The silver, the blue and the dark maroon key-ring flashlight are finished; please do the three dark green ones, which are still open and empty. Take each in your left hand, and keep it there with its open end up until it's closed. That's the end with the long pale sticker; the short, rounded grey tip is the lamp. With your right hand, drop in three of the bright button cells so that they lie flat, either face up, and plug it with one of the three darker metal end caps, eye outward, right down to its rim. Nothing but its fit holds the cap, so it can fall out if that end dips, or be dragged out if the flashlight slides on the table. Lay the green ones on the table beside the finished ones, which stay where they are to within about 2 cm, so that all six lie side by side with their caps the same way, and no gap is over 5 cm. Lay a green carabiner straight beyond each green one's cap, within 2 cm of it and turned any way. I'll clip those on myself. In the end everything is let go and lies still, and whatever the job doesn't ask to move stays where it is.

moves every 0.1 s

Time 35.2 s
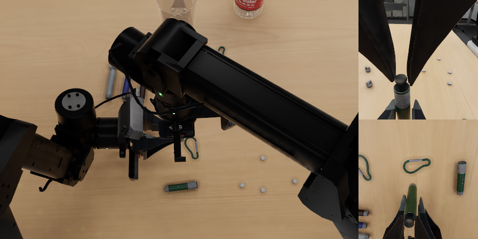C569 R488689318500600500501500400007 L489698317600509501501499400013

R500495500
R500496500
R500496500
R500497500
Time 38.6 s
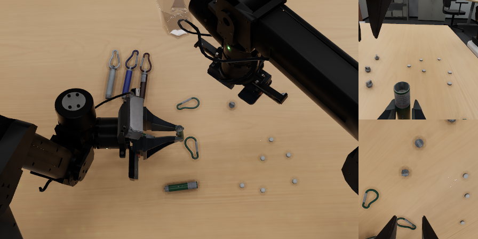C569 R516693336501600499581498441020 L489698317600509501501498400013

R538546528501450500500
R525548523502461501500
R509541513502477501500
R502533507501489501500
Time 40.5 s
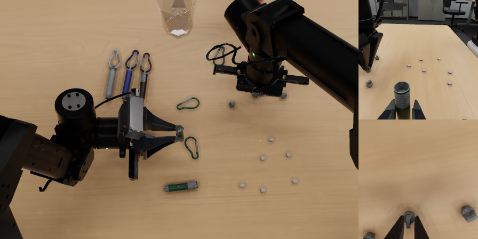C569 R525714343500600500598500481005 L489698317600509501501498400013

R500500500500500500493
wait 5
R500498500
R500496500
R499479499500501500498
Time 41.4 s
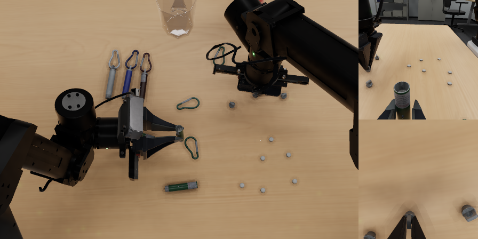C569 R525713343500600500598500481002 L489698317600509501501498400013

R499463498500502500498
R488446489498514501498
R478437480496527502498
R462444468492542504498
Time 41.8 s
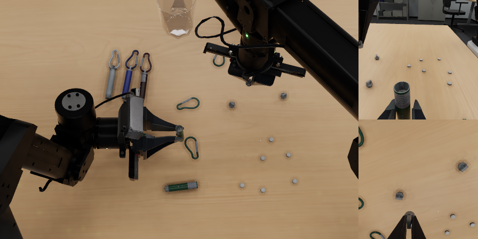C569 R518693340498600499592502461003 L489698317600509501501498400013

R454455461490554506498
R449477459490560507498
R448493461490562508498
R451497468493559508498
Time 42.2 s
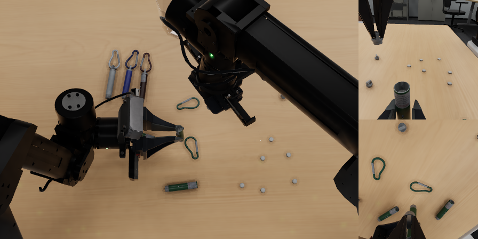C569 R499685324488599494545500411002 L489698317600509501501498400013

R454495474497555509498
R469498483499539507498
R481501492499525505498
R494500500500513502498
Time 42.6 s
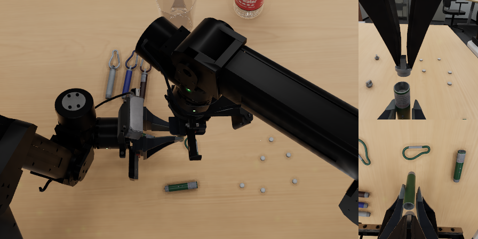C569 R488686318481598499504500400002 L489698317600509501501498400013

R499498502500506501498
R500497500
R500497500
R500498500
R500498500
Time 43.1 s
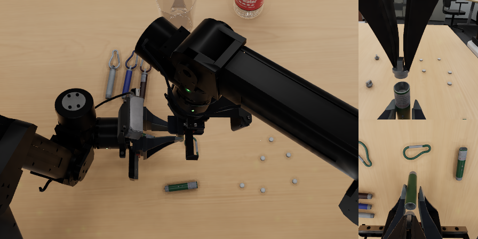C569 R488686318480598500501500400003 L489698317600509501501498400013

R500498500
hold
hold
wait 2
R500502500
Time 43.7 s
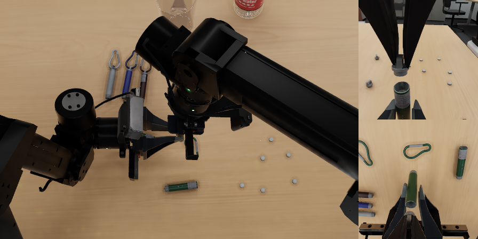C569 R488685318480598500500500400003 L489698317600509501501498400013

R500504500
R499507500
R499508500
R498507501
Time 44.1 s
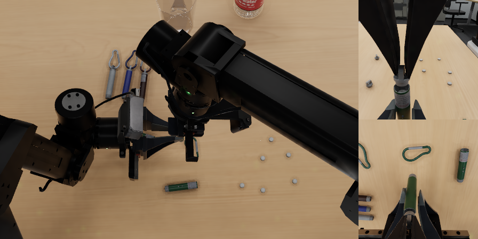C569 R488688318480598500500500400003 L489698317600509501501498400013

R498506501
R499504500
R500503500
hold
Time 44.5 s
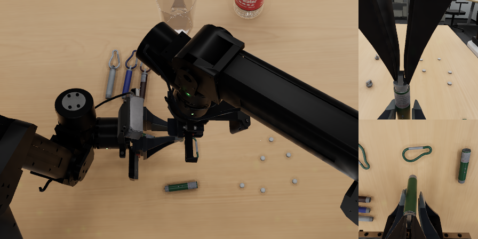C569 R488689318480598500500500400003 L489698317600509501501498400013

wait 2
R501501500
R501501500
R502501500
R503501500
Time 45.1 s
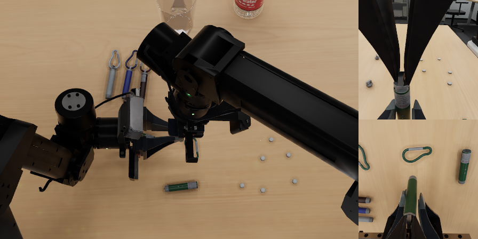C569 R488689318480598500500500400003 L489698317600509501501498400013

R504501500
R504500500
R504500500
R503500500
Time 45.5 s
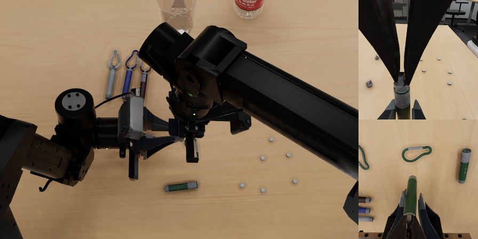C569 R488689318479598500500500400003 L489698317600509501501498400013

R503500500
R502501500
R500501500500500497498
R499501500500500495498
R500502500500500493498
R500503500500500493498
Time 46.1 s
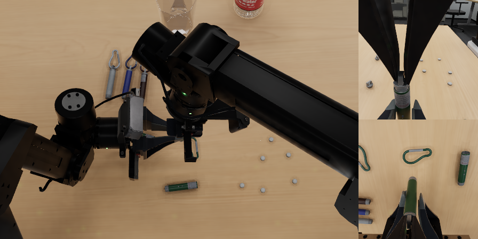C569 R488689318484599500501500400003 L489698317600509501501499400013

R500503500500500494498
R500502500500501496498
R500502500
R500502500
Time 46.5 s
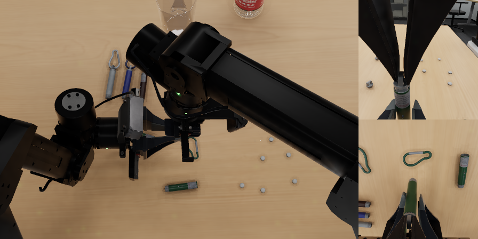C569 R488689318487599500501500400003 L489698317600509501501499400013

R499502500
R499502500
hold
hold
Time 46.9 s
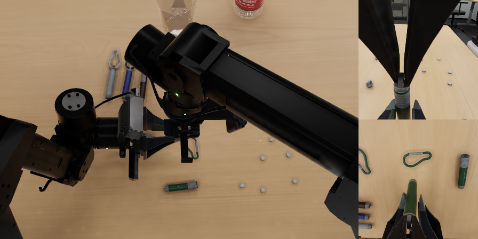C569 R488689318488599500500500400003 L489698317600509501501499400013

hold
hold
R500500500500500500518
R500500500500500500518
R500500500500500501512
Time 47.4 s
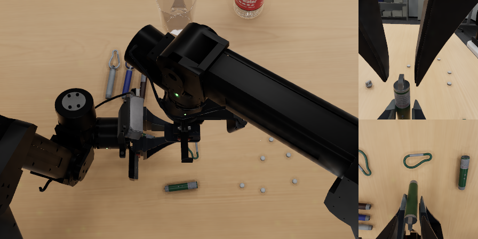C569 R488689318489599501500501400019 L489698317600509501501498400013

hold
hold
R499498500
hold
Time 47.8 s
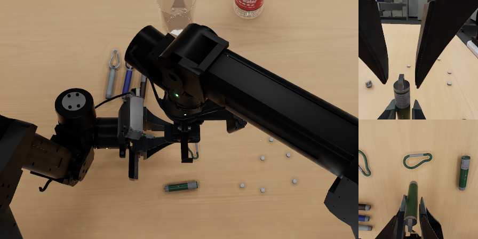C569 R488690318489599500500500400019 L489698317600509501501498400013

hold
hold
R500493500
R501488500
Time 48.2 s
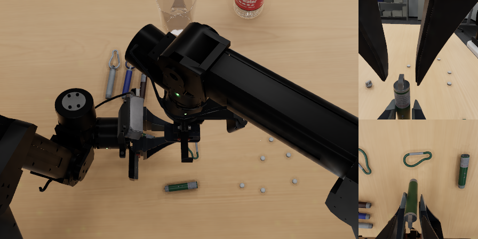C569 R488688318488599501500501400019 L489698317600509501501498400013

R502485499
R504486498
R503491498
R502497499
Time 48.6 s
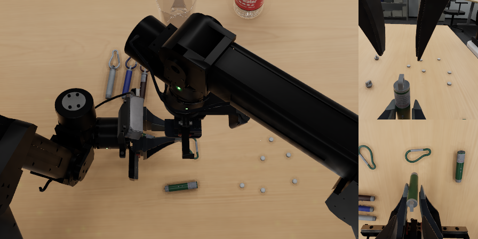C569 R488684318487599501500501400019 L489698317600509501501498400013

hold
hold
hold
R510501498499499498500 L501500500
R519501497 L501501500
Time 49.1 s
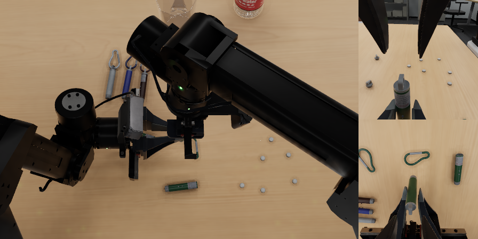C569 R491684318489599500500500400019 L489698317600509501501499400013

R541501494500499497500 L500501501
R555500493501499496500 L498501502500501502490
R564508493501499496500 L490501509501501512490
R567519493502499495500 L482502516501500520490
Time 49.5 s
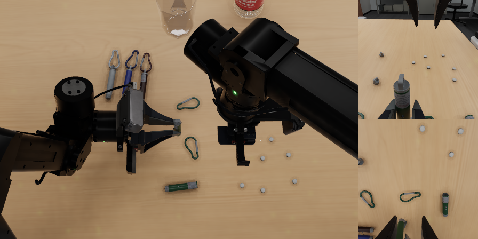C569 R513686314494600498499498400019 L487696321599517502502501400013

R567538493502499495500 L472507520499498531490
R564552495502498495500 L465514521496495538490
R549555498502498496500 L461512521493484541490
R535552501503497498500 L460510522492473540490
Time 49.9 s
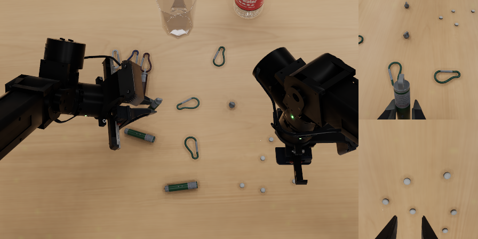C569 R536705311500600497499497400019 L474699331579559514517500401013

R516540504503497500500 L460506527488462538490
R505530505503498500500 L460504530483455536490
R499520505 L459504528477452533490
R500514503 L458505526473451531490
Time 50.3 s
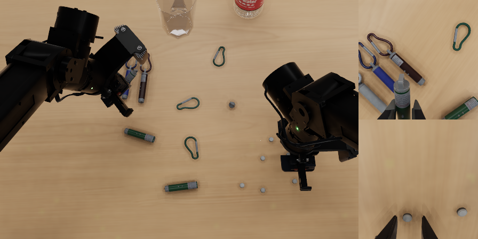C569 R539715312499600500500500400019 L460699344532591528565500424013

R501507502 L457507522468450526490
R501504501 L458506518465450522490
R502503500 L462516513470456514490
R502503499 L467525507476463509490
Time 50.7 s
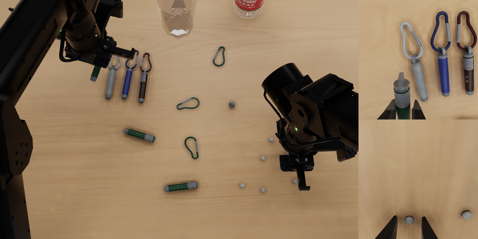C569 R538716312499600500500500400019 L446703355501600500596499473013

R502503500 L481524501485477504490
R502503500 L491519497493489502490
R501502500 L499508496497496501490
L501503497
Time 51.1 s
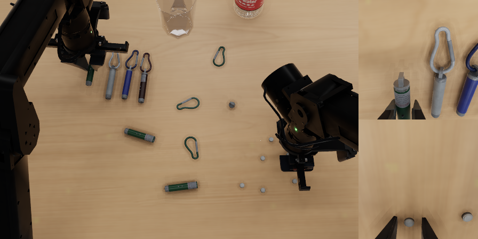C569 R538716312499600500500500400019 L442709355499600492599500489012

L500501497
L500500497
L500500496
L500500496
L500500497
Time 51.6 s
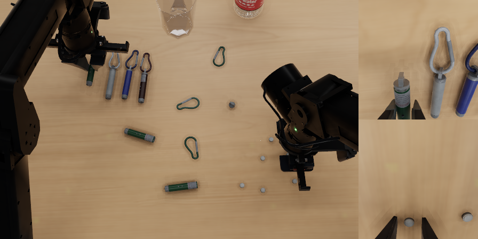C569 R538716312499600500501500400019 L442710355499600492599500489012

L500500498
hold
hold
hold
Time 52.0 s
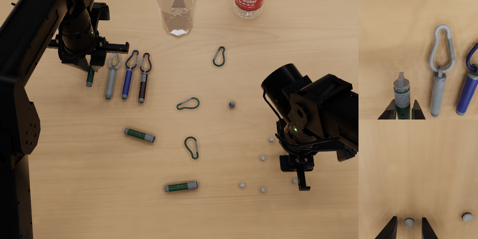C569 R538716312499600500501500400019 L442710355499600491599500489012

R501500500500500500480 L500502500
R501500500500500500480 L500504500
R500501500500500500493 L500509500
R500501500500500500493 L500512500
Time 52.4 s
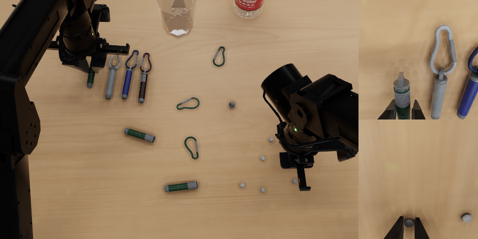C569 R539716312500600500501500400007 L442711355499600490599500489012

R500495500500500500493 L500514501
R500490500 L500514501
R501476500 L500511501
R499463499 L500508501
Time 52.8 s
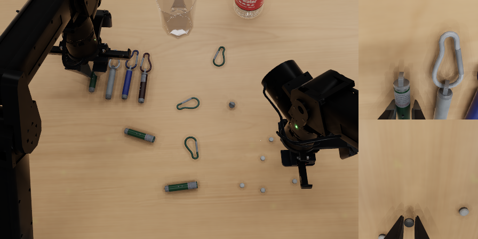C569 R539712312501600501501501400007 L442716354499600490599500489012

R499466498 L500504501
R500476496 L500502501
R499487495
R498492497
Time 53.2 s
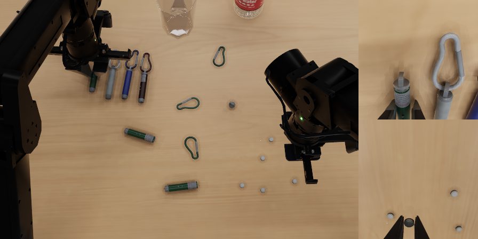C569 R539705312501600500501500400007 L442716355499600491599500489012

R498494498 L500502501
R498494499 L500502501
R498494499
R498496499
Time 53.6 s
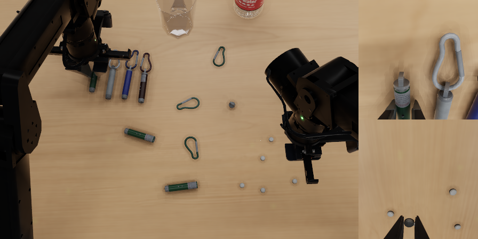C569 R539704312501600501501501400007 L442716355499600491599500489012

R498498499
R498499499
hold
hold
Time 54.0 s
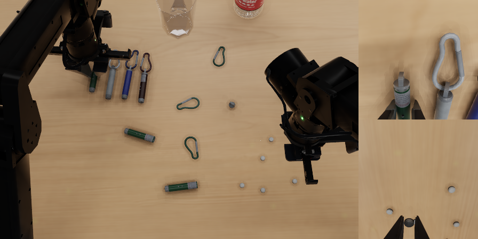C569 R539704312500600500501500400007 L442716355499600491599500489012

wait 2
L500501500501500500515
L500501500501500500515
L500500500500500500511
L502500500
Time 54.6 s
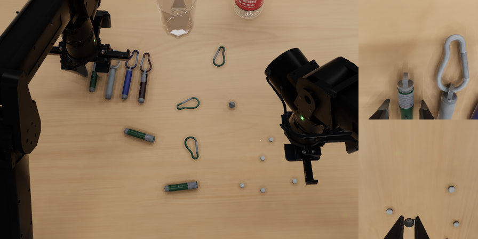C569 R539703312500600500501500400007 L442716355498600491599501489025

L502500499
L502500499
L502500499
L502500499
L502499499
L502487499
L502475499
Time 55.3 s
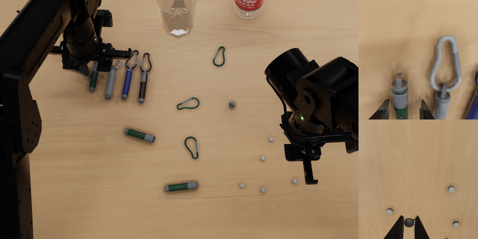C569 R539703312500600500501500400007 L444715355500600491599499489025

L500468495500505501500
L498467491500509502500
L505476482501525503500
L512484474502539503500
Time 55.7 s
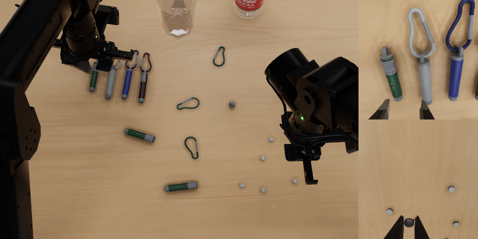C569 R539703312500600500501500400007 L447707350499600490595498469025

L519491468502551503500
L520493468503556502500
L519493468503558502500
L519492469503559502500
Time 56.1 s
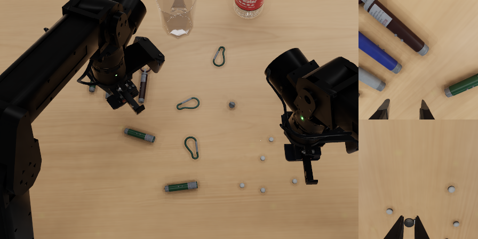C569 R539703312500600500501500400007 L457707336495600493553497415025

L520493469504559502500
L520493469504559502500
L517495474503551502500
L514498479503544502500
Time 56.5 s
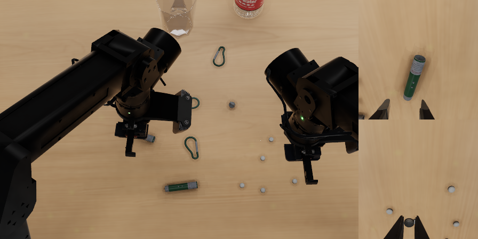C569 R539703312500600500501500400007 L467707323493600499485498401025

L505499490503527502500
L499498499503514502500
L496496504503504502500
L495495503502501502500
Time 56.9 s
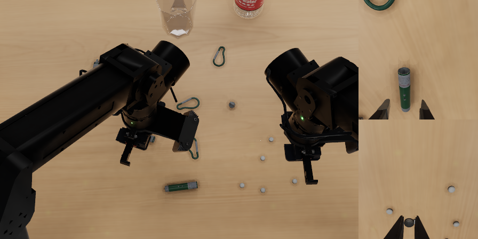C569 R539703312500600500501500400007 L469709321493600501468499405025

L495494503
L495494503
L495494503
L495494503
L496495502
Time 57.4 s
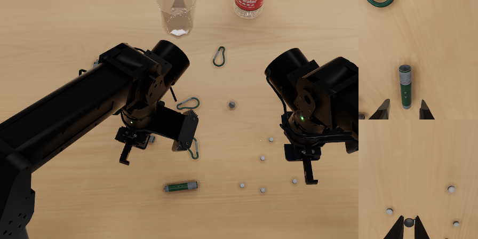C569 R539703312500600500501500400007 L468708322492600502468499405025

L497497501
L498498501
hold
hold
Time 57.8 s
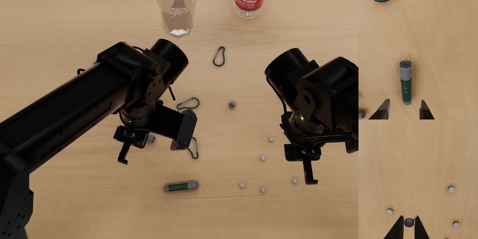C569 R539703312500600500501500400007 L468707322492600502468500405025

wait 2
L500504501
L500508501501501500500
L500518501
L501525501
L501522501
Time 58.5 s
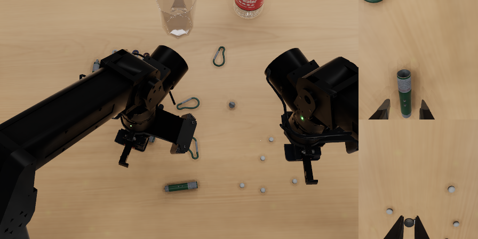C569 R539703312500600500501500400007 L468713322492600503467500406025

L501517501
L501509501
L500506500
L499504499
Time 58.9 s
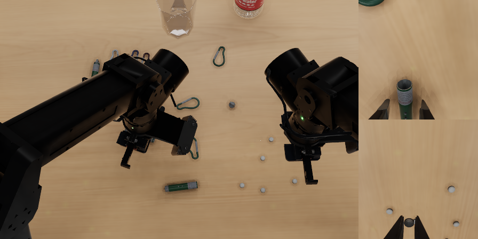C569 R539703312500600500501500400007 L468715322492600504467501406025

L499504499
L500503499
L500503499
L499503499
L500502499
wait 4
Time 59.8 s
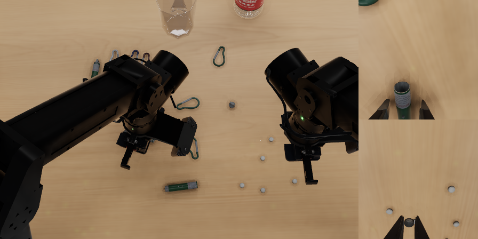C569 R539703312500600500501500400007 L468716322492600503467500406025

L500500500500500500474
L500500500500500500474
L500500500499500500487
L500500500499500500488
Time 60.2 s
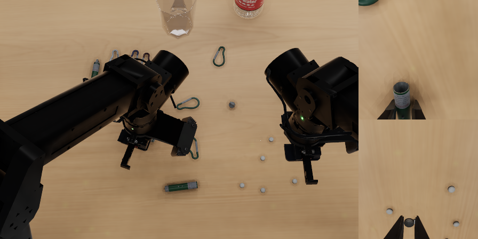C569 R539703312500600500501500400007 L468716322492600503467500406013

L500496500500500500488
L500491500
L500473500500500499490
L500457500
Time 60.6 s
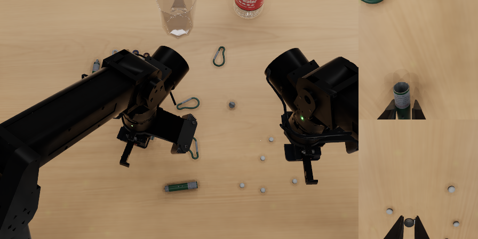C569 R539703312500600500501500400007 L468710323492600503467500406013

L506459497496498489490
L511470493492496480490
R500491500 L519484490487493467490
R500482500 L528491490486492458490
